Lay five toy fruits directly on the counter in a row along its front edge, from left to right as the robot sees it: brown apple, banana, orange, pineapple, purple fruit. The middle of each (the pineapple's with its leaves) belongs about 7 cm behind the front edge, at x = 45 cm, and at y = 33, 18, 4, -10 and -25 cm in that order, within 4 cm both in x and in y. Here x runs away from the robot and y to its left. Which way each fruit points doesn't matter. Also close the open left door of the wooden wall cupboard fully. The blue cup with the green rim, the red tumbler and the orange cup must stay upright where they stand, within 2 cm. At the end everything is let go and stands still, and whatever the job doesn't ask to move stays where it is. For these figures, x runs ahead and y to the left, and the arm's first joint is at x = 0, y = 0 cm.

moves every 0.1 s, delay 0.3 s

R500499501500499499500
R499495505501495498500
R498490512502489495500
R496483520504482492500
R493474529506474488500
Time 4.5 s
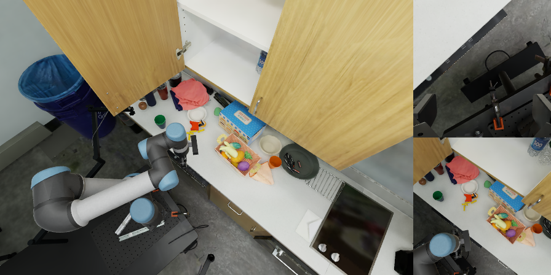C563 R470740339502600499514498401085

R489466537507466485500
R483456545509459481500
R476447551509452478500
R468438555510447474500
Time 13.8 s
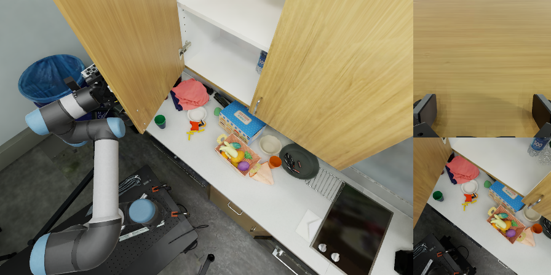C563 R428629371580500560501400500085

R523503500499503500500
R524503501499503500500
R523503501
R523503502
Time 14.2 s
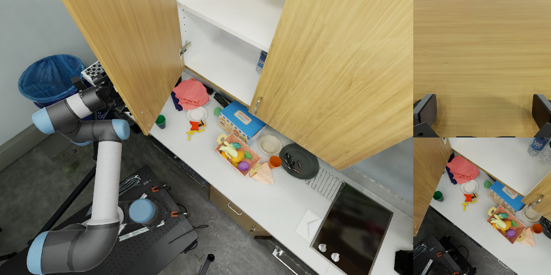C563 R433629371582500558501400499085

R524503502499502500500
R524503502
R523503502
R523503503499502500500
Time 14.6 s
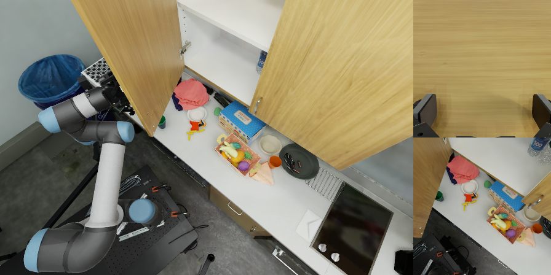C563 R439629370583500556500400499085

R524503504
R524503504
R523503504
R523504504
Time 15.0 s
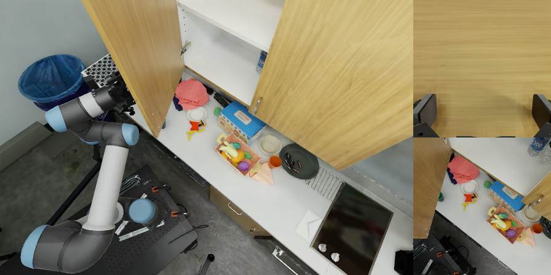C563 R444629370584500555500400500085

R523504505
R524504505
R523504505
R523503506
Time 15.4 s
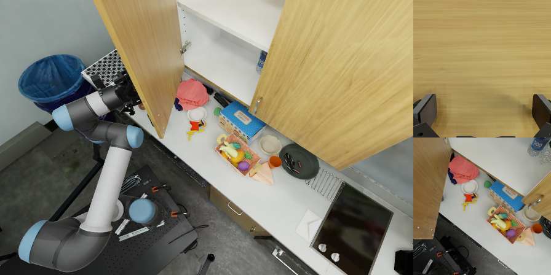C563 R450629371584500554500400500085

R524503506
R524503507
R523504506
R523504506
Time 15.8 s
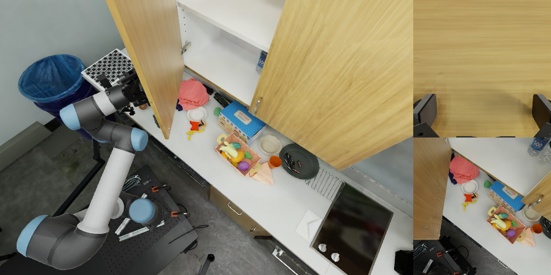C563 R455629372584500554500400500085

R523504506
R524503507
R523503506
R523503507
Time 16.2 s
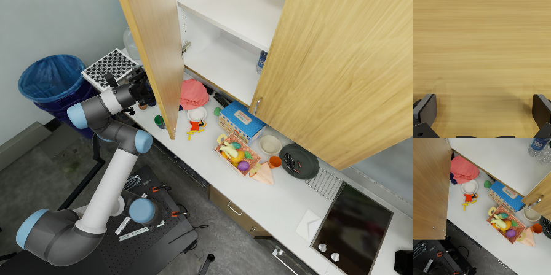C563 R460629373584500554500400500085

R524503507
R525503507
R523502506
R524502506
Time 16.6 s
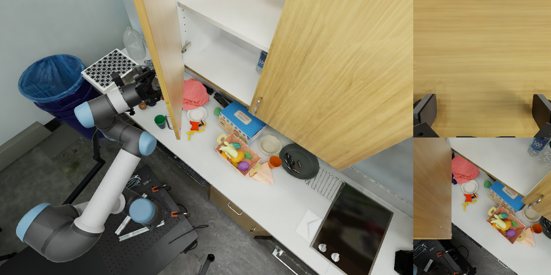C563 R465629374584500554500400500085

R524501506
R525501506
R523501506
R523501507
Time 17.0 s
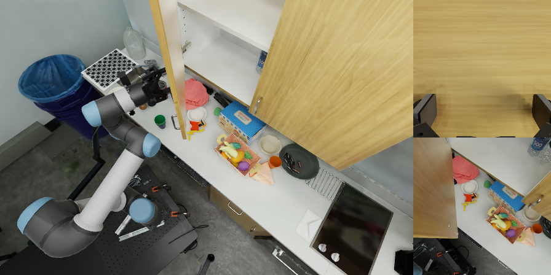C563 R470630375584500554500400500085

R524501507
R525501508500499500500
R523501507
R523501508
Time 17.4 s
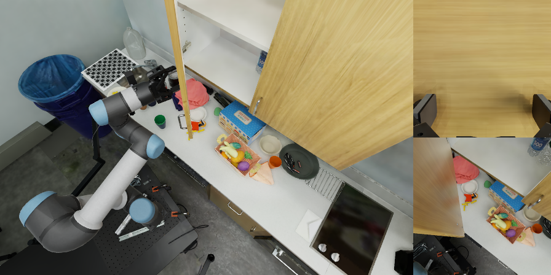C563 R476630376584500554500400500085

R523501508500498500500
R524501509
R523501508500498500500
R523501508500497501500
